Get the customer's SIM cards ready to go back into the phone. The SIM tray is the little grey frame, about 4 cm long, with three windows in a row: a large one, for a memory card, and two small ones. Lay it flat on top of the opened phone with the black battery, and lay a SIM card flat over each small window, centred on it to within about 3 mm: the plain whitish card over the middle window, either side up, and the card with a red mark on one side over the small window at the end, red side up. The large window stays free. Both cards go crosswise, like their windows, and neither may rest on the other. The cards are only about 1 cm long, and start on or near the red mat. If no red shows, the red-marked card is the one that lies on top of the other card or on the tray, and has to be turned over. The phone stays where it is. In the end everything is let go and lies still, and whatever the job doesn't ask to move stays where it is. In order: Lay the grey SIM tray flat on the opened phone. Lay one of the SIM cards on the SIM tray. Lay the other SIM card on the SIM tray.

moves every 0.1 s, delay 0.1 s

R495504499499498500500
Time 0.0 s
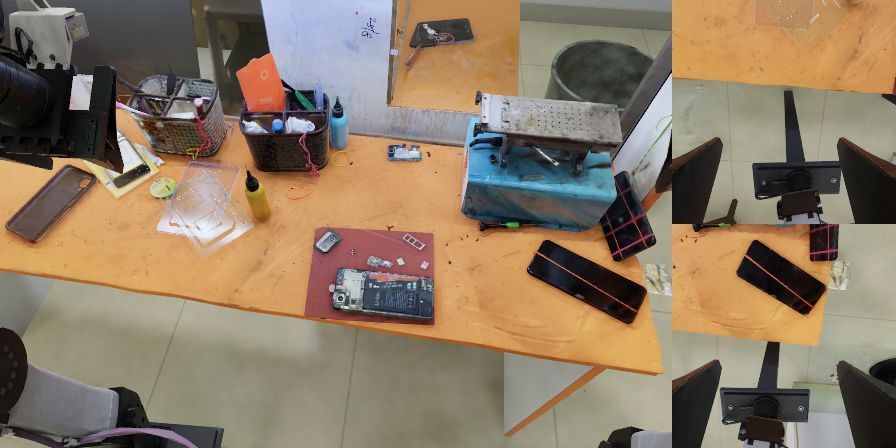C557 R595602328503588548600501492087 L421602342506588547599498489087

R491508499498497499500
R481516498497493498500
R473519497497490497500
R478513496499492497500
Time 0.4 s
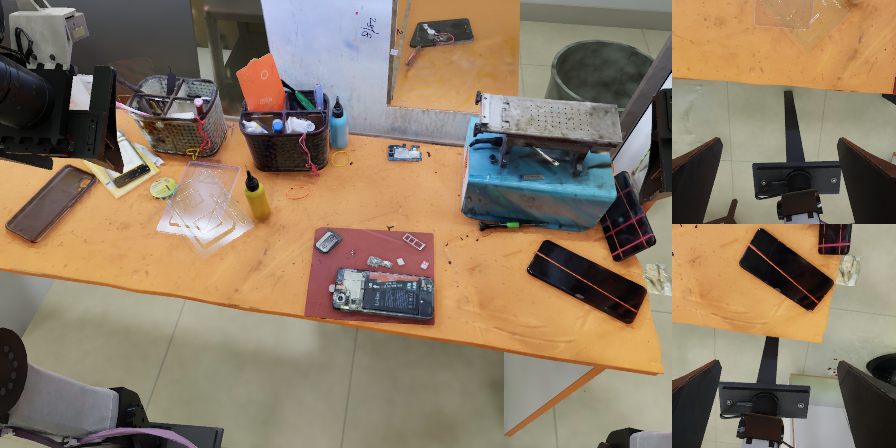C557 R589609328500591541600500500087 L421602342506588547599498489087

R478512495500493497500
R475514496500493497500
R469519494498491497500
R480512496499495498500
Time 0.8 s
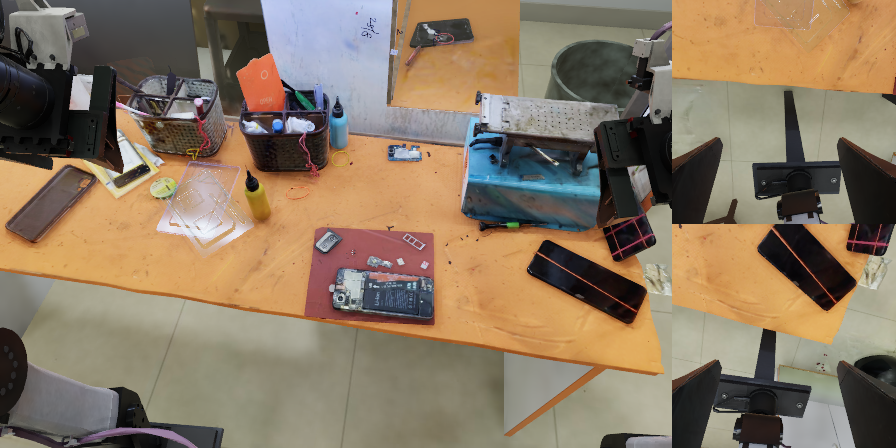C557 R579616326497593536599498513087 L421602342506588547599498489087

R481512497499495497500
R477514498500493497500
R470520496498491497500
R480512497499495498500
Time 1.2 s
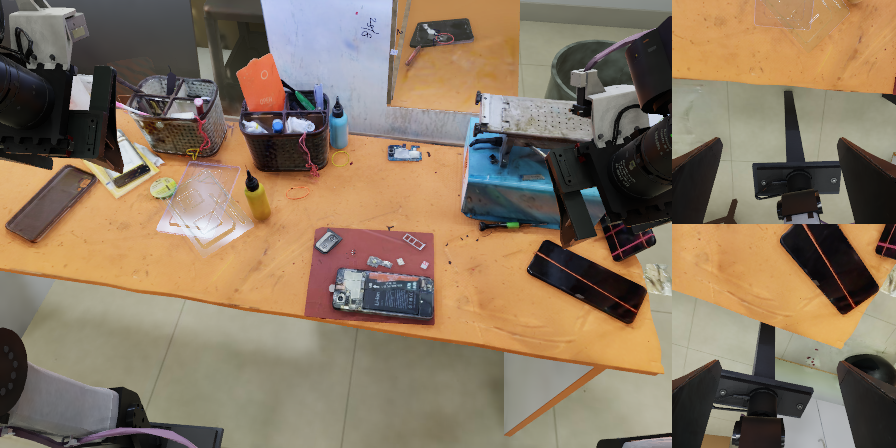C557 R571623325497595530597496524087 L421602342506588547599498489087

R481513499499495498500
R477517502499493498500
R472523501496491498500
R470526506495491497494
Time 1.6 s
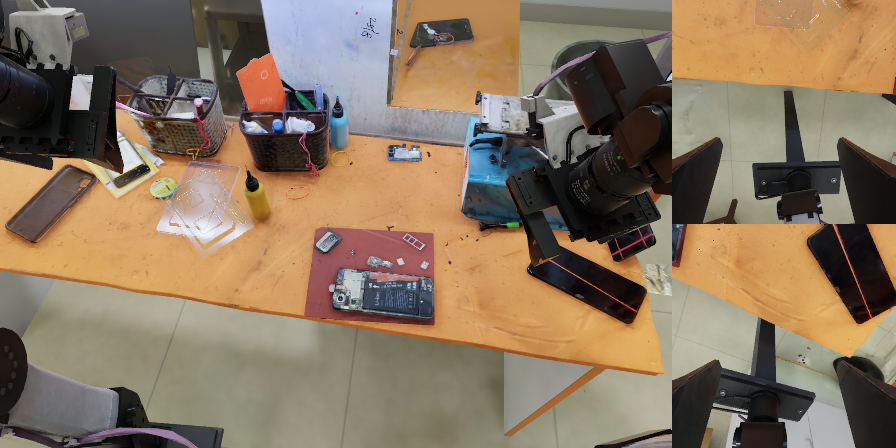C557 R563629324496596527594495534087 L421602342506588547599498489087

R470527511495491497494
R477521511496493498500
R480520515496494498492
R479520521497493498492
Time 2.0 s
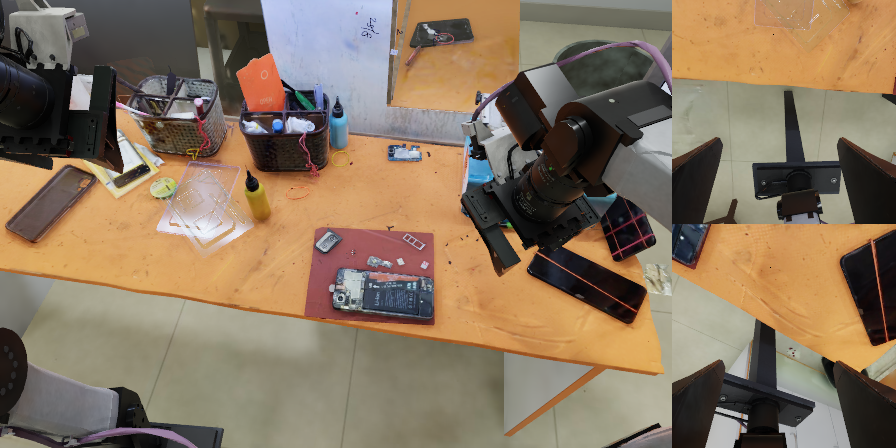C557 R555638327496598519590495543078 L421602342506588547599498489087

R481514521499493499500
R478510526500492500492
R475507531501491501492
R478505528502492501495
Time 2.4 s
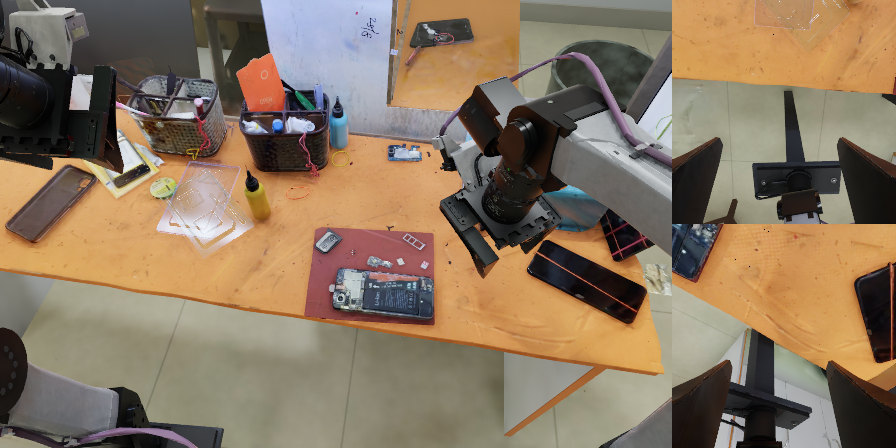C557 R549645332498599513587495550067 L421602342506588547599498489087

R477510527500490500492
R475510530500489500492
R477507527501491501495
R477511525499491501492
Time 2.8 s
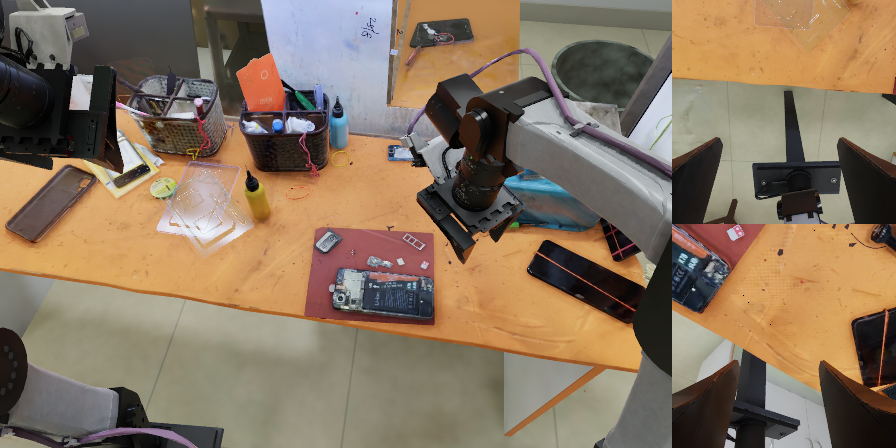C557 R543652339500600508582495557059 L421602342506588547599498489087

R475511528499490501492
R477508524499491501495
R476512523498490501492
R474512526498489501492
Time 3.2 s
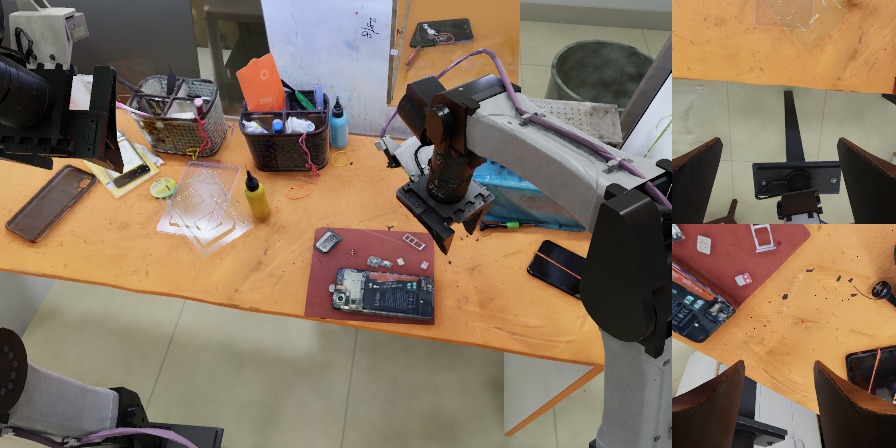C557 R538657345502600504577496564048 L421602342506588547599498489087

R476509524499491502495
R478512521498491502492
R479509519499492502492
R479509521500492502500
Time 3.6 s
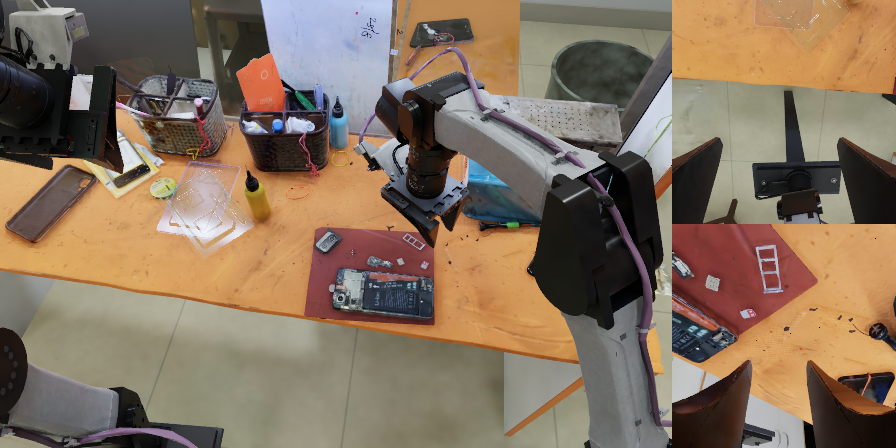C557 R532662353502600501572498570036 L421602342506588547599498489087

R482508516500493502500
R485507513500494502500
R487505511500495502500
R487504510500496502500
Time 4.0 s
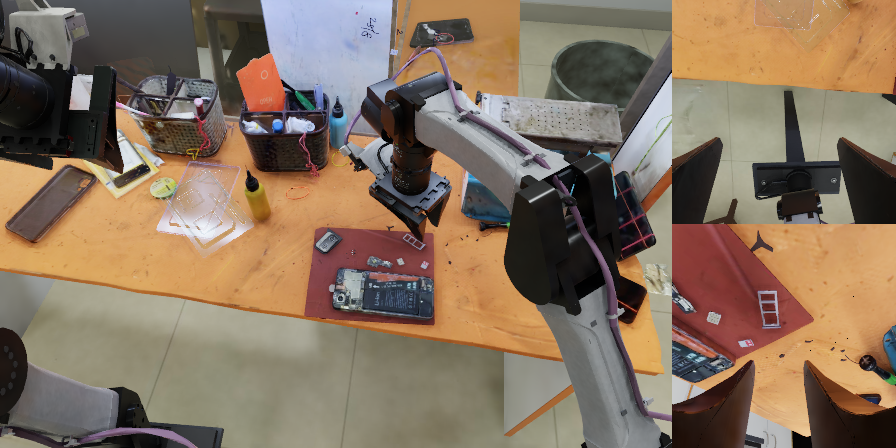C557 R529665356503600500568498573036 L421602342506588547599498489087

R488504509500496502500
R488505509500497503500
R490503508500497503500
R491503506501497503500
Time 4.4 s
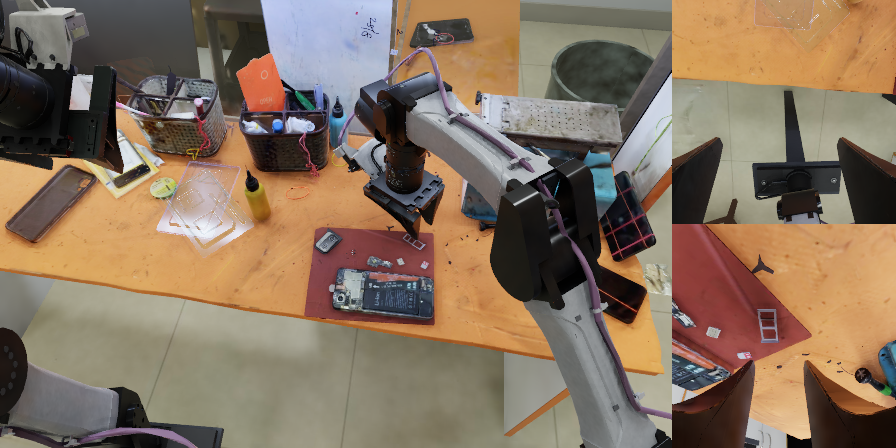C557 R527667358503600498567499575036 L421602342506588547599498489087

R491504505501497502500
R493503503
R493503504
R494501504
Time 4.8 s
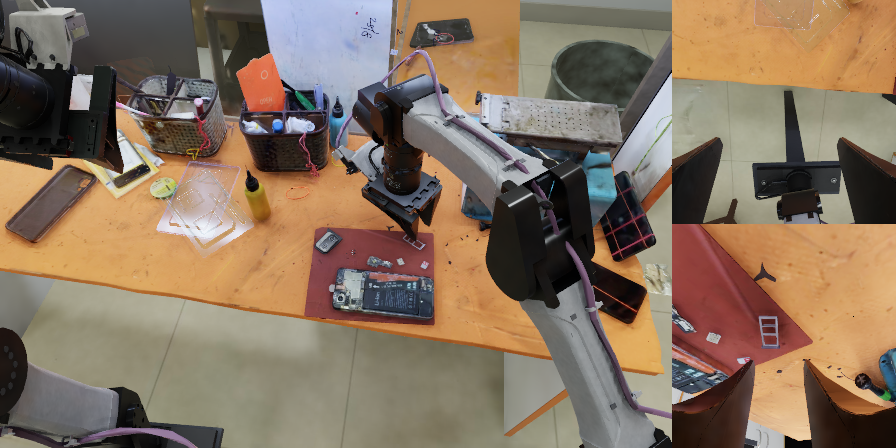C557 R527669358504600497566499575036 L421602342506588547599498489087

R494499504
R493498504501499503500
R494499504501499503500
R494499503
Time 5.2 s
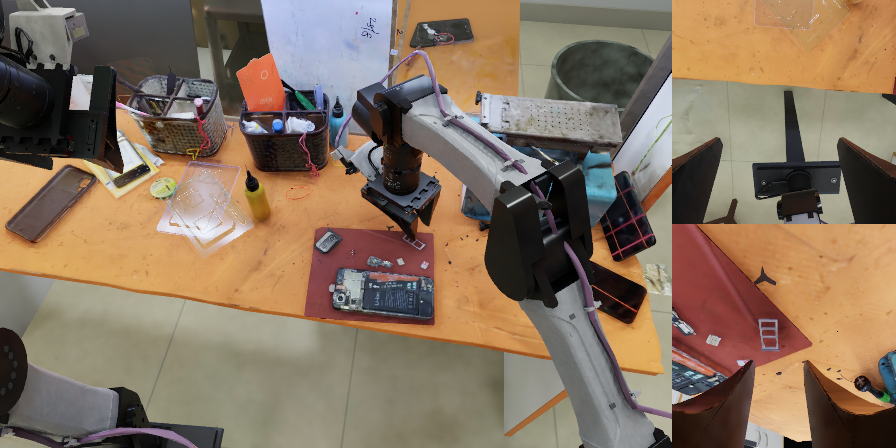C557 R526668358503600498565500576036 L421602342506588547599498489087

R496500502
R497500501
hold
hold
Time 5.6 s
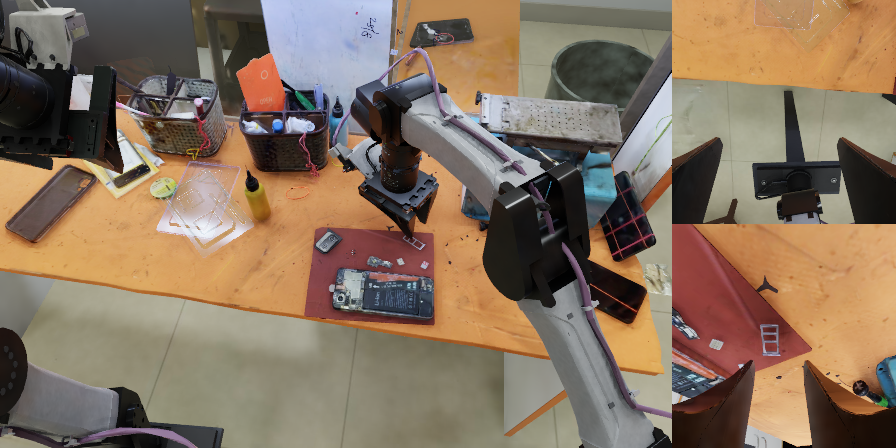C557 R525668359501600498565500576036 L421602342506588547599498489087

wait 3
R500503499
R500506498
R500510495
R500512493
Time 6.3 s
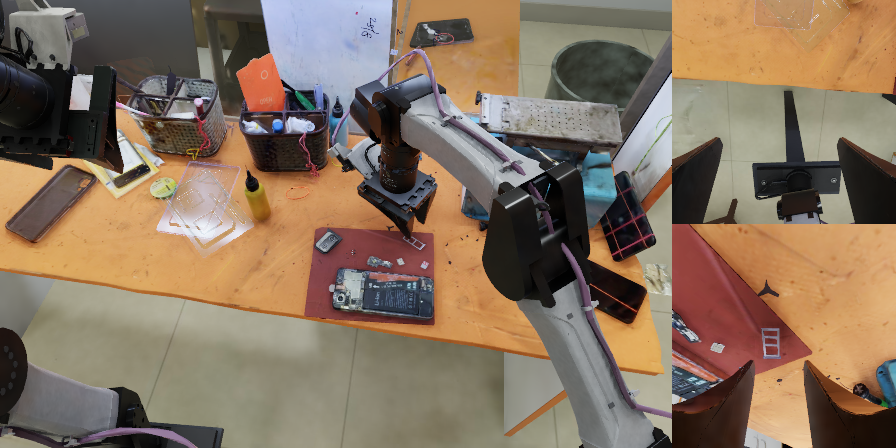C557 R525670359501600499565500576036 L421602342506588547599498489087

R501508492
R500502495
R501500495501502500500
R500499497
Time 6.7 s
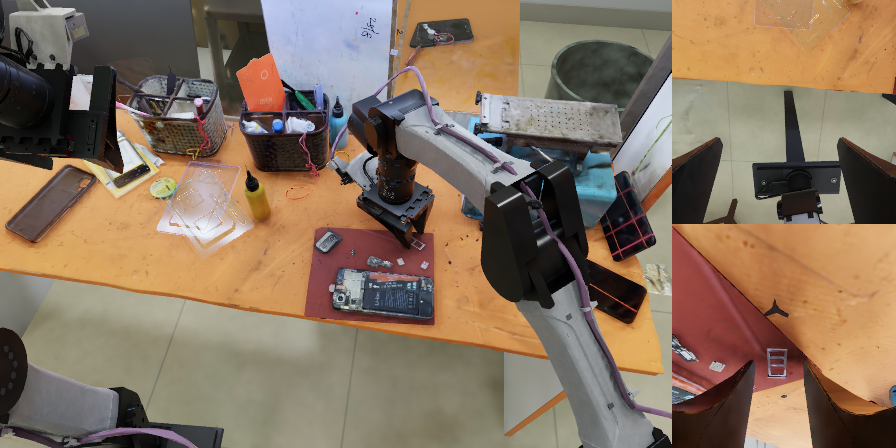C557 R525675358502600497564501577036 L421602342506588547599498489087

R501498497
R501499497
R501500497
R501500497
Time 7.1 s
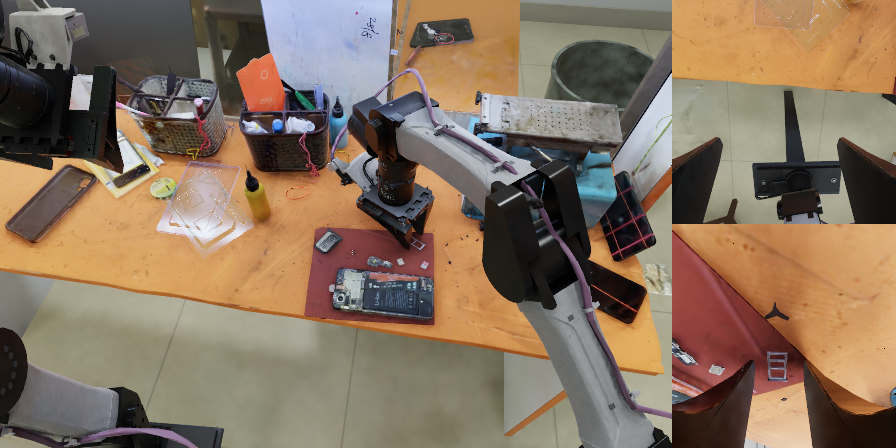C557 R525675358502600498564501577036 L421602342506588547599498489087

R501500497
R501500497
R501500497
R501500497
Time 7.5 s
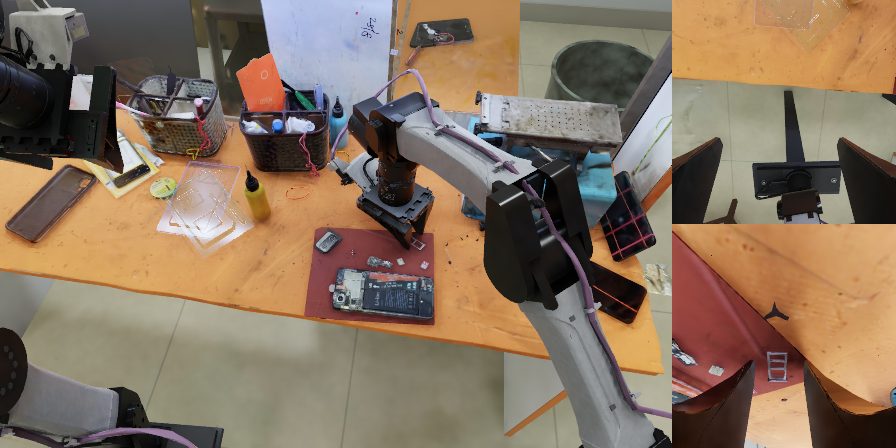C557 R525675358501600499565500576036 L421602342506588547599498489087

R501500497
R501500497
R501500497
R501500497
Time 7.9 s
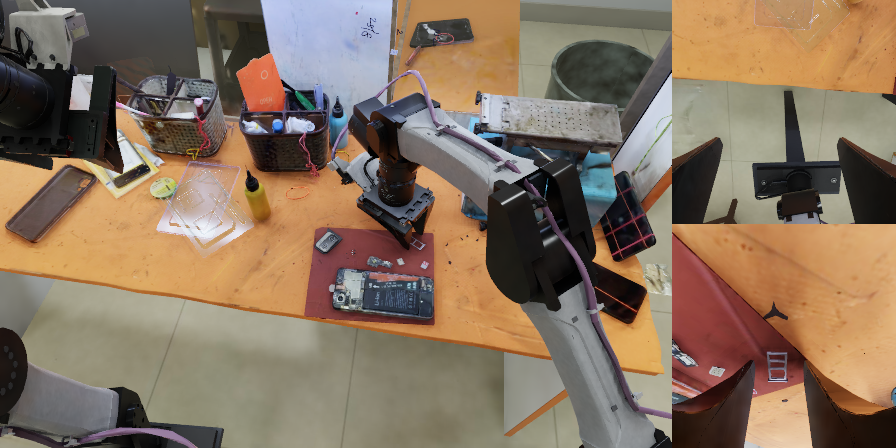C557 R525675358501600499565500576036 L421602342506588547599498489087

R501500498
hold
hold
R500500499499500500495
R500500499499500500495
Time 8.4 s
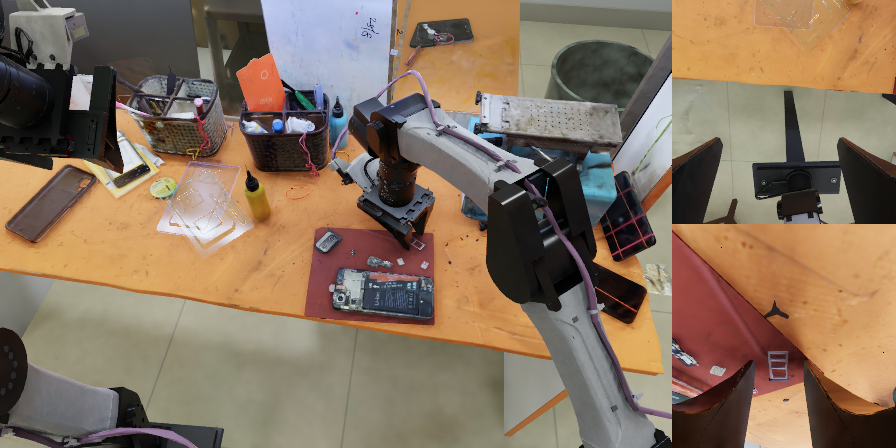C557 R525675357502600499565500576034 L421602342506588547599498489087

R499500500500500500494
R499500501500500500494
R499500501500500500494
R499500501500500500494
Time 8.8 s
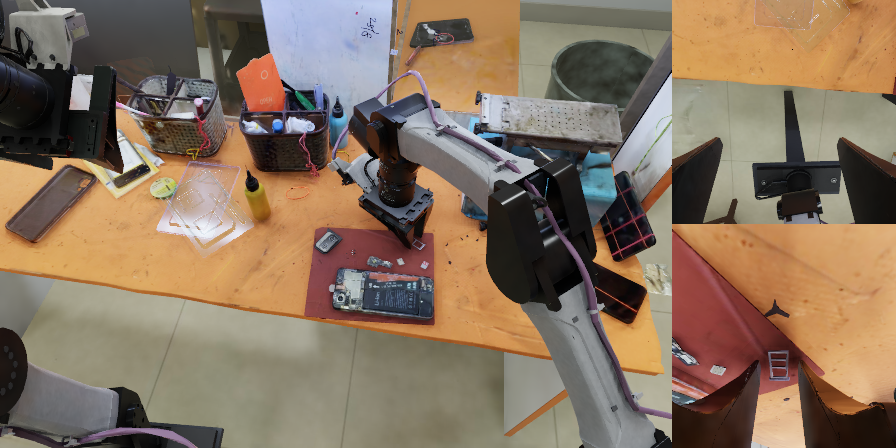C557 R525675357501600498566500575026 L421602342506588547599498489087

R500500503501500500494
R500500503501500500494
R500500503501500500494
R500500502501500500494
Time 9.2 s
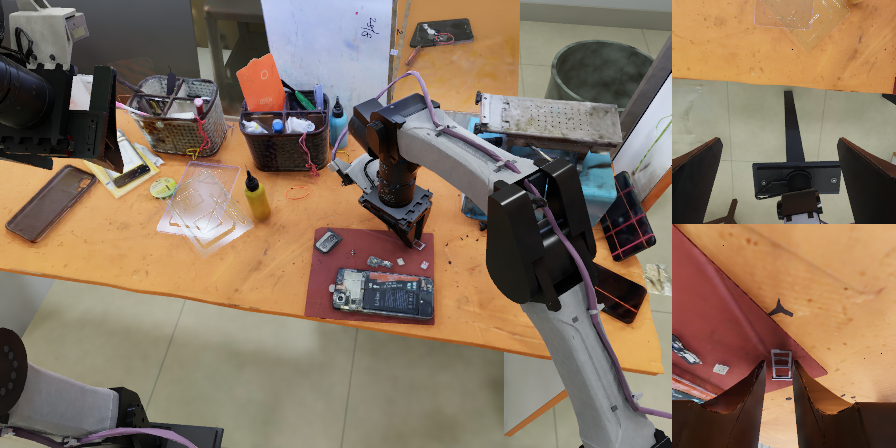C557 R525675357501600498566501575017 L421602342506588547599498489087

R500500502501500500494
R501500502500500500495
R501500501500500500495
R500500502501500500495
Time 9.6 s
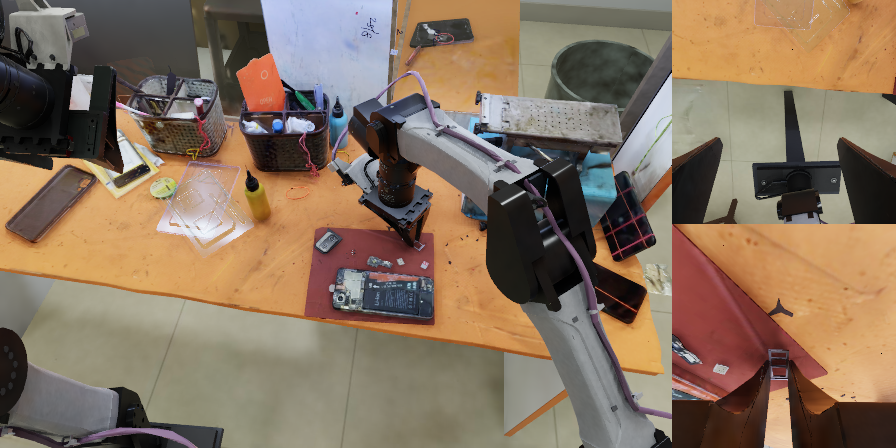C557 R525675357501600498566501575012 L421602342506588547599498489087

R500500502501499500495
R501500501500500500507
hold
hold
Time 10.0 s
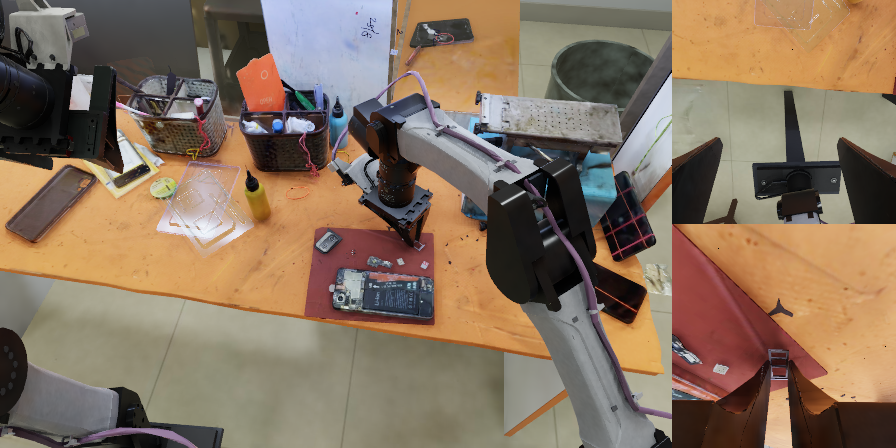C557 R525675357501600498566501575012 L421602342506588547599498489087

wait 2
R500499501
R500496501
R499494501
R500489500
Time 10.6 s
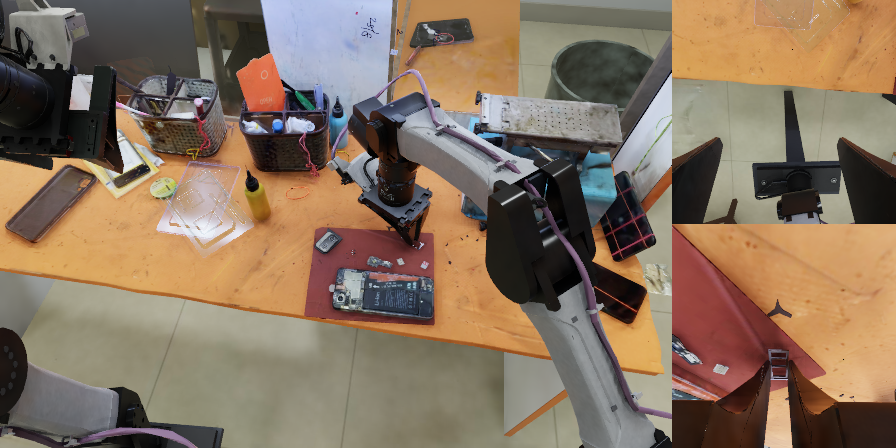C557 R524674357501600499566500575012 L421602342506588547599498489087

R500486500
R499479501
R499474502
R497474499502503500500
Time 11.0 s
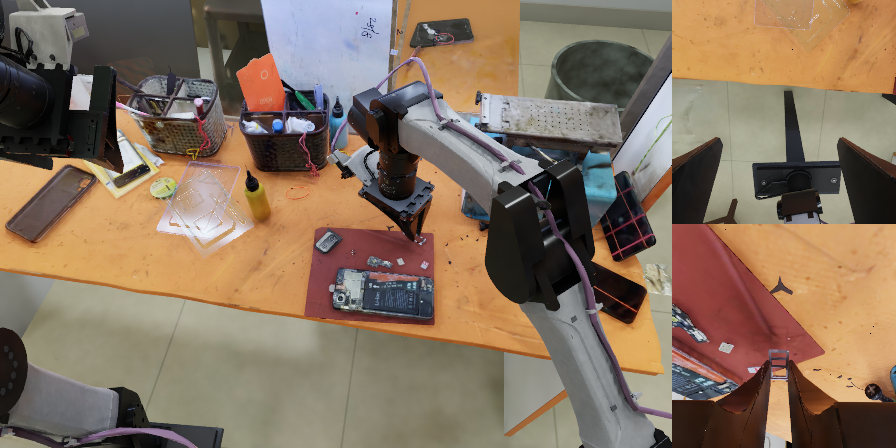C557 R524667357502600498566501575012 L421602342506588547599498489087

R496476496501506500500
R495482489501513500500
R491487485502518501500
R490490478501523500500
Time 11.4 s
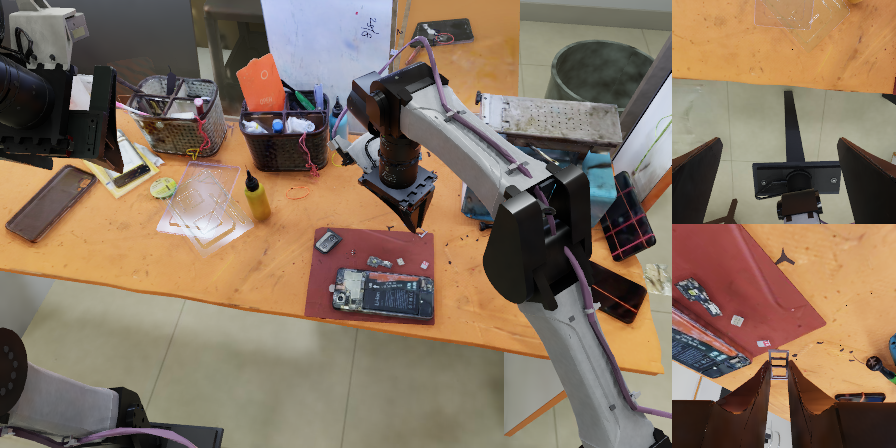C557 R524663354502600497572501569012 L421602342506588547599498489087

R490484475502527500500
R489478476504529501500
R489477476504530502500
R489479475504530502500
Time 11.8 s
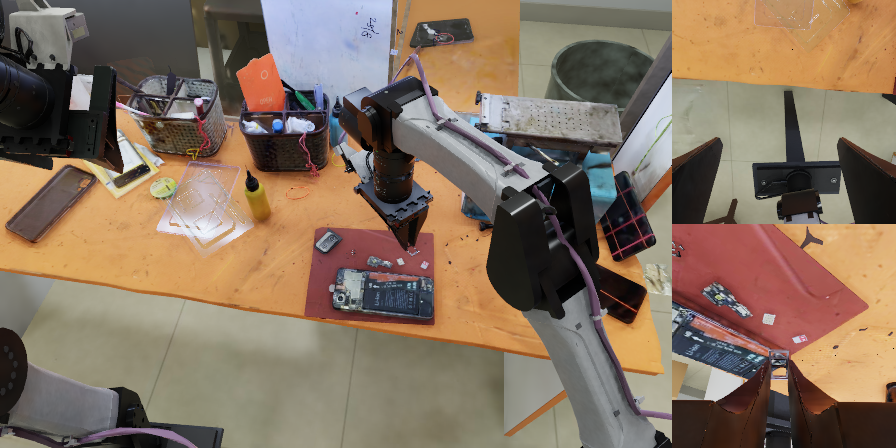C557 R520663347503600495587499550012 L421602342506588547599498489087

R489481474503531502500
R489482473503531501500
R489483474503531501500
R490484475504530502500
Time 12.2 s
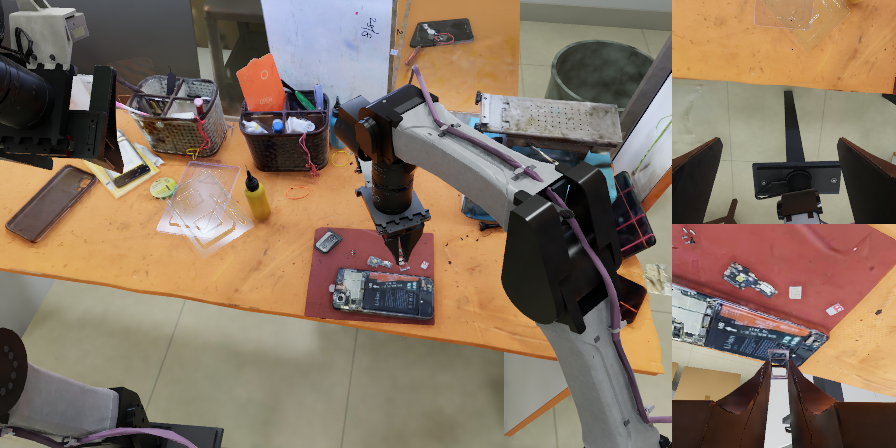C557 R517661339504600495597498523012 L421602342506588547599498489087

R490485476503529502500
R492491479503525502500
R493497484503520502500
R497498488502514502500
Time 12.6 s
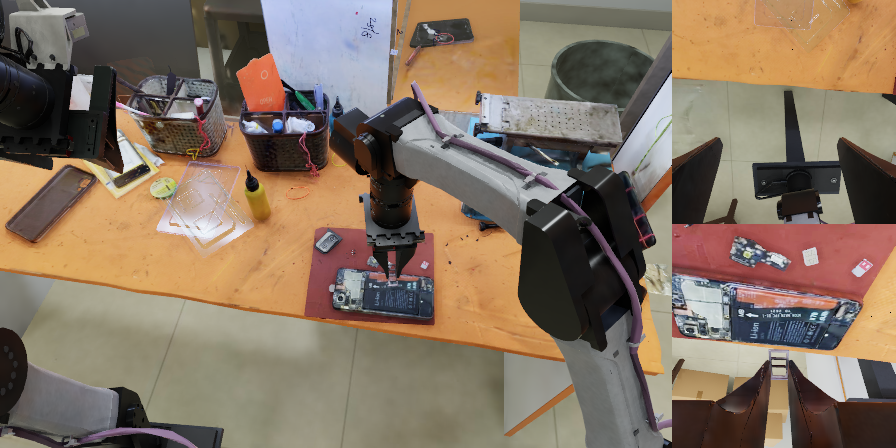C557 R514662333503600496600497500012 L421602342506588547599498489087

R499498491502509502500
R500497494502506502500
R500496495502504502500
R500496496502503502500
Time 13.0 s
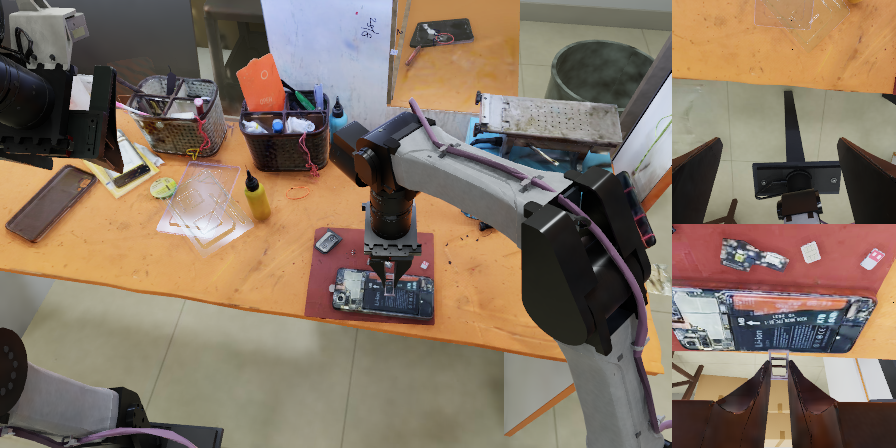C557 R514665332503600495600496493012 L421602342506588547599498489087

R500496496503502502500
R500498496502501502500
R501498495
R501495496
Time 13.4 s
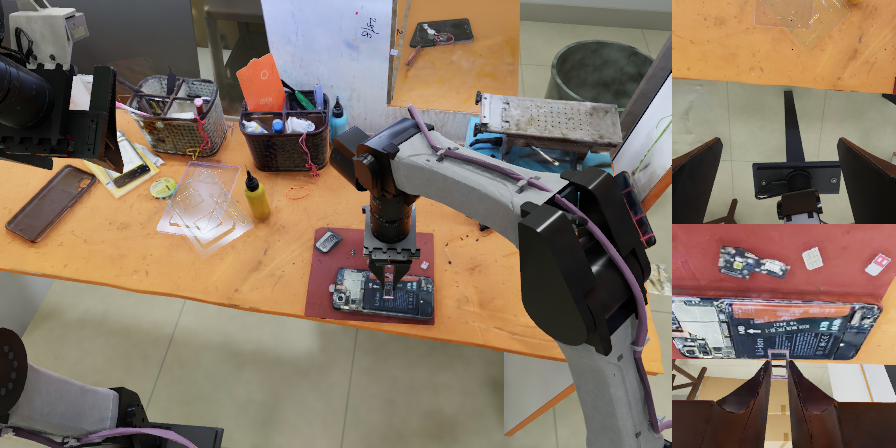C557 R514667332503600496600497492012 L421602342506588547599498489087

R501494495
R501492496
R501492496
R501492496
R501491496
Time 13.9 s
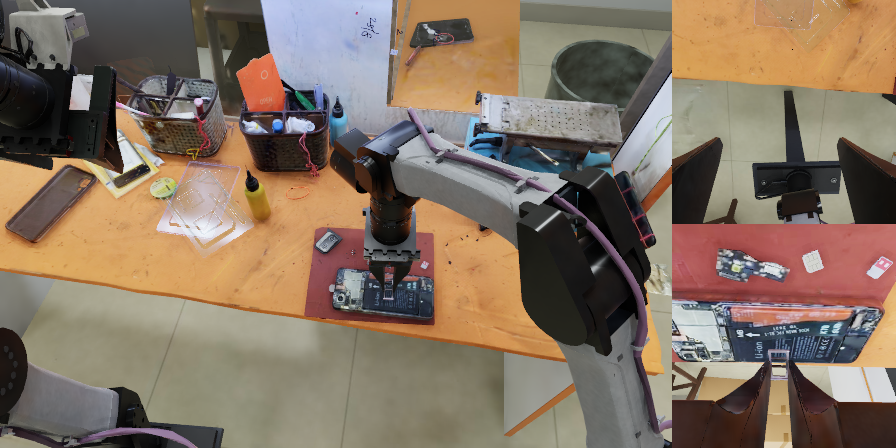C557 R514668331503600496600496492012 L421602342506588547599498489087

R500491497
R499492499
R499496499
hold
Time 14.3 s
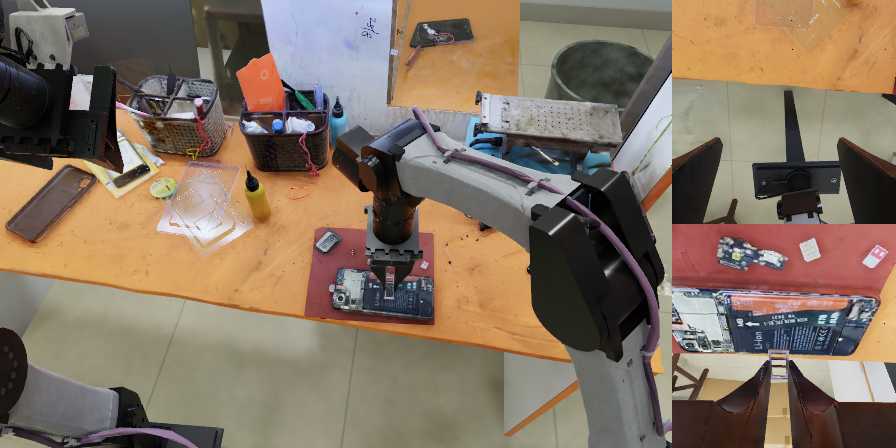C557 R514665331502600498600498491012 L421602342506588547599498489087

hold
hold
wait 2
R500503500
R500506500
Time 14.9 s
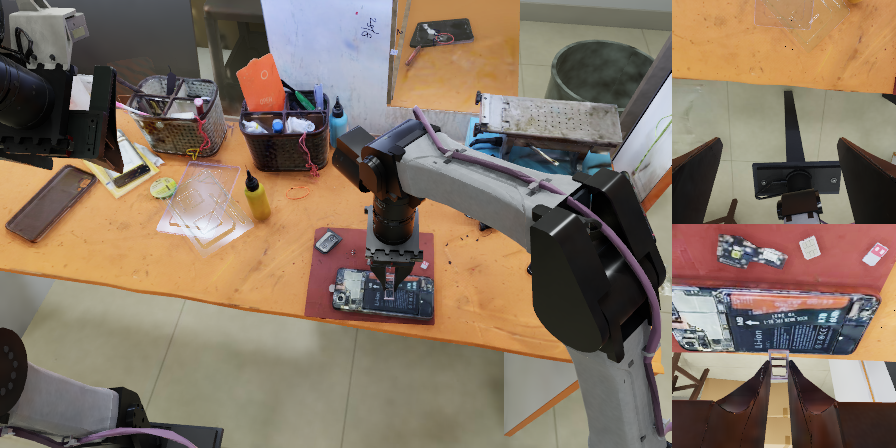C557 R514665331502600498600498491012 L421602342506588547599498489087

R500509500
R501511500
R501511499
R501509499
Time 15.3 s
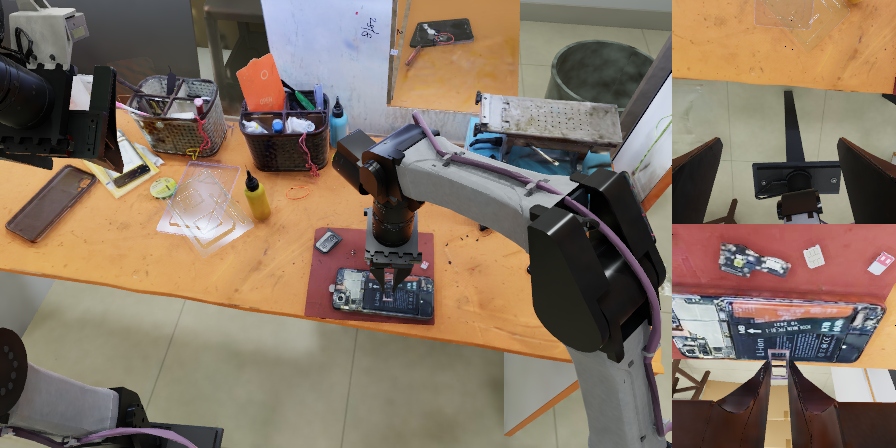C557 R514668331501600499600499491012 L421602342506588547599498489087

R501509499
R501511499
R502512498
R502511498
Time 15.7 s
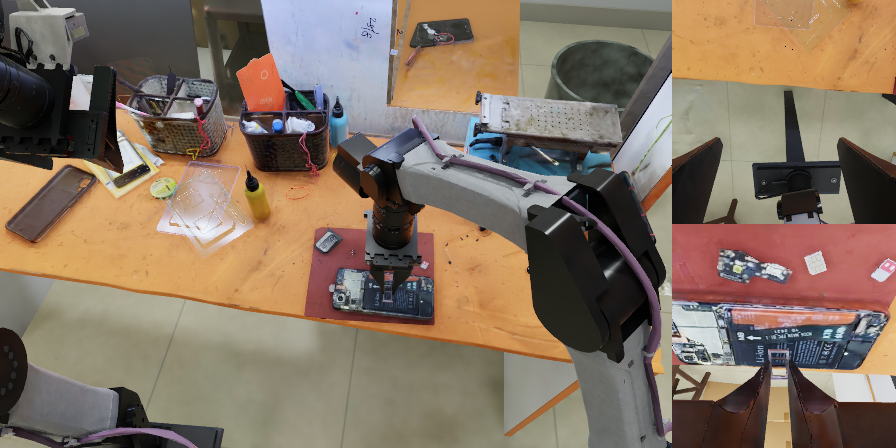C557 R514669331501600499600499491012 L421602342506588547599498489087

R501510499
R501509499
R501509499
R502508498
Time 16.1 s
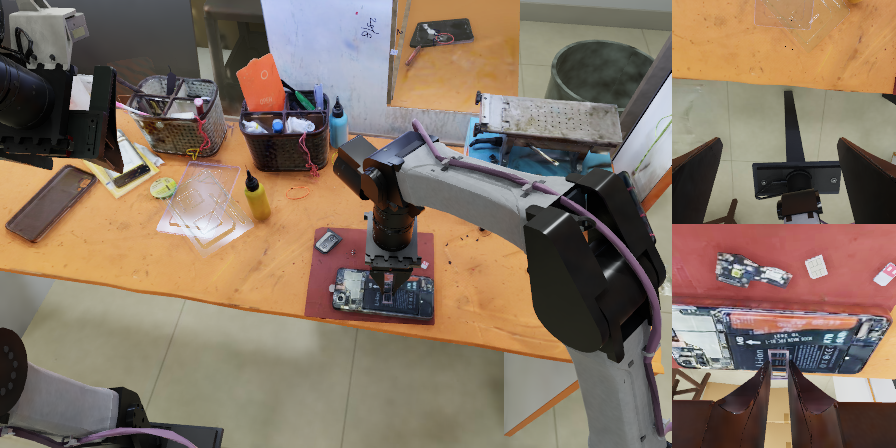C557 R514670331500600499600500491012 L421602342506588547599498489087

R502508498
R502508498
R501508499
R501507499
R501507499
R501507499
R501506499
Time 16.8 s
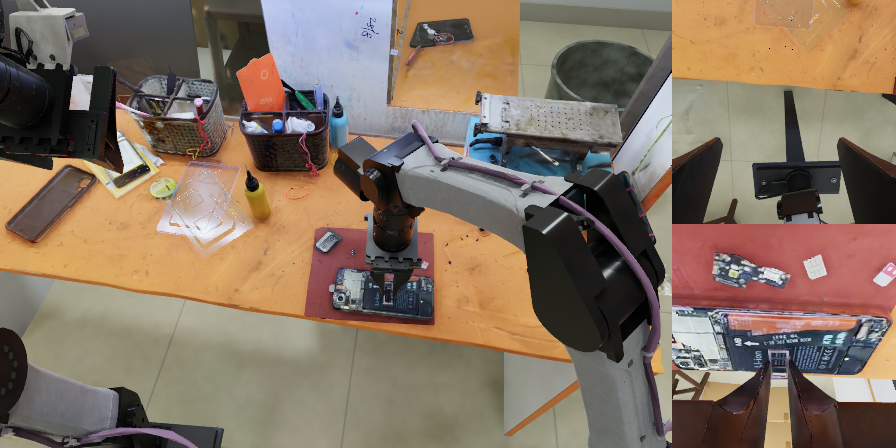C557 R514671331501600498600499491012 L421602342506588547599498489087

R500504500
hold
hold
hold
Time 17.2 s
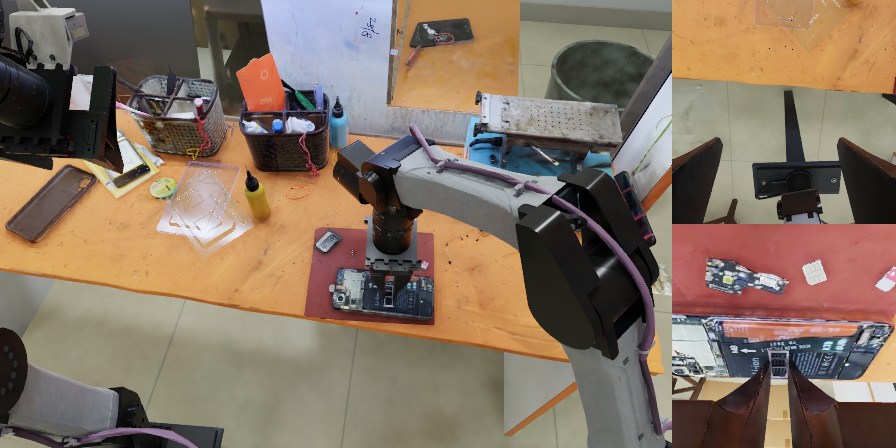C557 R514672331502600497600498491012 L421602342506588547599498489087

hold
hold
R500499501501500500514
R500499501501500500514
R500499500501500500509
